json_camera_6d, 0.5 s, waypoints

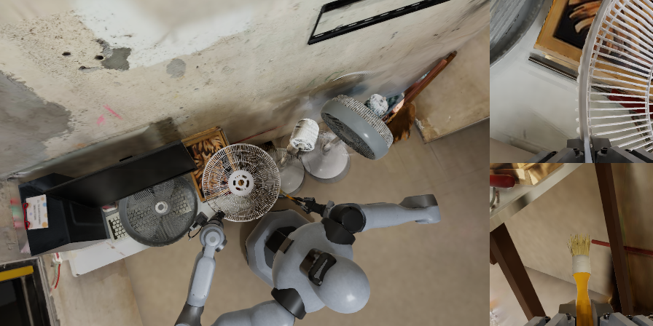R 264 198 1558, -79 -27 55, 52 -76 38, 14. L -126 237 1376, 1 -16 99, 69 -71 -12, 7. Camera 1554, 2 -20 -98
{"right": {"position": [0.264, 0.198, 1.558], "rotation": [-0.314, -0.589, -0.745, 0.522, -0.762, 0.383], "gripper": 0.014}, "left": {"position": [-0.126, 0.237, 1.376], "rotation": [-0.720, -0.685, -0.107, 0.694, -0.710, -0.121], "gripper": 0.007}}

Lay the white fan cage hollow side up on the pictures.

{"right": {"position": [0.265, 0.198, 1.558], "rotation": [-0.313, -0.589, -0.745, 0.523, -0.762, 0.382], "gripper": 0.000}, "left": {"position": [-0.135, 0.240, 1.391], "rotation": [-0.741, -0.666, -0.086, 0.671, -0.735, -0.096], "gripper": 0.000}}
